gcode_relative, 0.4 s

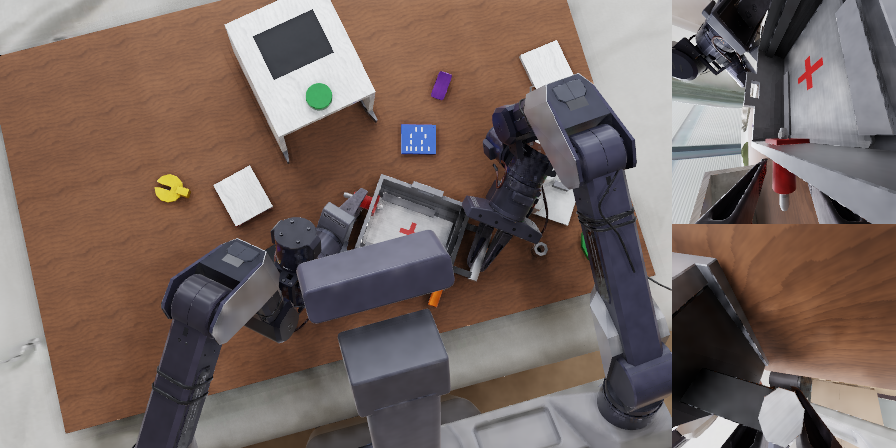R 207 -209 66, -64 60 -48, -56 -79 -25, 15. L 343 -58 56, 54 -71 -46, -38 28 -88, 36. Camera 136 39 1342, 15 -4 -99, -28 -96 0

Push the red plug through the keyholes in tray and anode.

T1 G91 G1 X0.0 Y0.0 Z0.0 A0.0 B0.0 C0.0 S0.0
T2 G91 G1 X-11.4 Y11.7 Z16.7 A0.5 B1.5 C-0.3 S37.0
